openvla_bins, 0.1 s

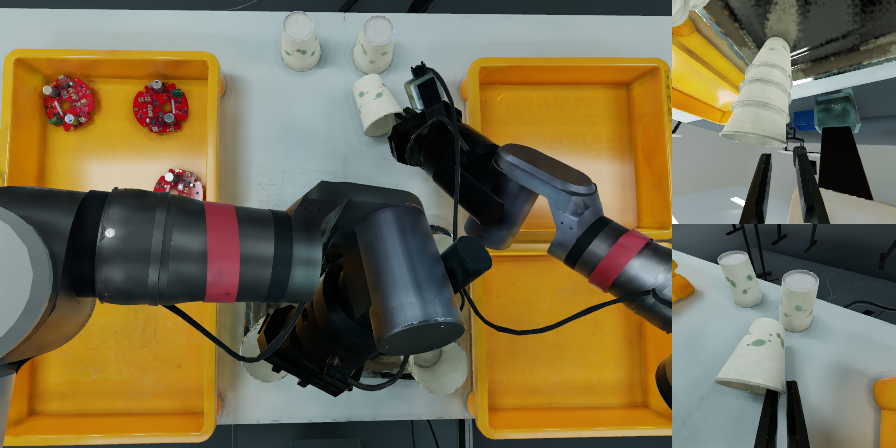R 115 -181 657, -39 -59 71, 87 -48 8, 5. L -54 180 484, -43 59 68, 86 50 11, 23. Camera 691, 3 -7 -100

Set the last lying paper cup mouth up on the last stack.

133 138 111 109 134 128 11 114 121 127 137 142 123 133
